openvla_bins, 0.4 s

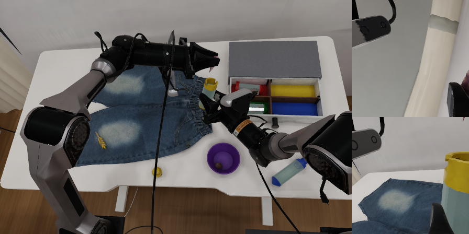R 95 -61 757, -56 -64 52, 81 -33 48, 35. L 95 -147 671, 98 3 20, -11 -76 64, 15. Camera 856, -14 -41 -90

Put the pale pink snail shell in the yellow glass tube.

128 128 128 128 128 128 0 131 130 133 126 129 126 28
